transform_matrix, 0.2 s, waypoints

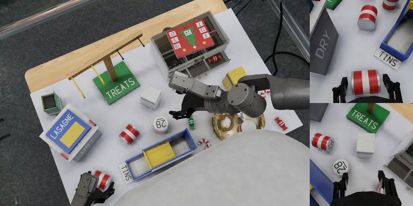R 317 -136 125, 44 44 -78, 71 -70 1, 62. L 218 173 38, 46 -54 -71, -76 -65 0, 72. Camera 123 31 1012, 24 -12 -96, -44 -90 0
right matrix: 0.542 0.713 0.445 0.317 0.560 -0.701 0.442 -0.136 0.627 0.009 -0.779 0.125; gripper: 0.062
left matrix: 0.462 -0.759 0.458 0.218 -0.537 -0.651 -0.537 0.173 0.706 0.003 -0.708 0.038; gripper: 0.072

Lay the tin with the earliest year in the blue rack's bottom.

right matrix: 0.597 0.662 0.452 0.310 0.523 -0.749 0.407 -0.095 0.608 -0.007 -0.794 0.135; gripper: 0.063
left matrix: 0.460 -0.760 0.459 0.219 -0.537 -0.650 -0.538 0.173 0.707 0.001 -0.707 0.037
